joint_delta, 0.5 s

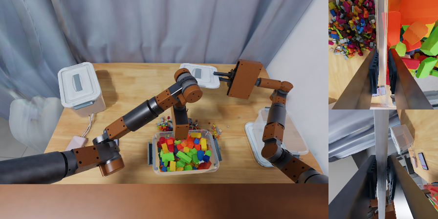R joints 134 -85 -55 -48 69 107 20, 576 -229 297, 22 98 0, -37 9 -93, 11. L joints -122 -120 149 -80 -22 122 12, 356 -52 189, -11 0 -99, -99 -6 11, 10. Torso joints 222. Base. Camera 64 -2 783, 57 0 -83, 0 -100 0

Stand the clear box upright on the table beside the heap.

R500503492501508497399489 L495496496493497510497490 B500500500
